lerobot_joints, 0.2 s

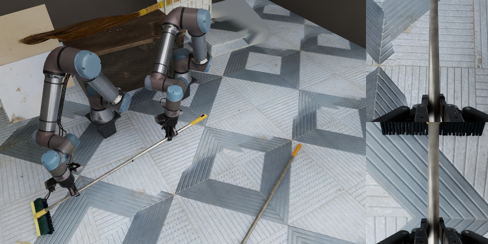R joints 25 -62 116 -139 -86 -141, 388 -663 104, 2 13 -99, -99 13 0, 19. L joints 31 -65 98 -129 -96 -135, 466 -131 236, -2 -14 -99, -99 13 0, 19. Camera 1359 -717 1405, -56 43 -70, 61 79 0
{"right_j1.pos": 25.2, "right_j2.pos": -62.0, "right_j3.pos": 116.2, "right_j4.pos": -138.8, "right_j5.pos": -86.2, "right_j6.pos": -140.9, "right_grip.pos": 22, "left_j1.pos": 31.3, "left_j2.pos": -64.7, "left_j3.pos": 98.2, "left_j4.pos": -129.3, "left_j5.pos": -96.2, "left_j6.pos": -134.9, "left_grip.pos": 22}

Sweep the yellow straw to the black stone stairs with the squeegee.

{"right_j1.pos": 25.2, "right_j2.pos": -57.8, "right_j3.pos": 108.3, "right_j4.pos": -134.9, "right_j5.pos": -86.2, "right_j6.pos": -140.9, "right_grip.pos": 0, "left_j1.pos": 30.8, "left_j2.pos": -59.7, "left_j3.pos": 90.3, "left_j4.pos": -126.3, "left_j5.pos": -96.1, "left_j6.pos": -135.5, "left_grip.pos": 0}
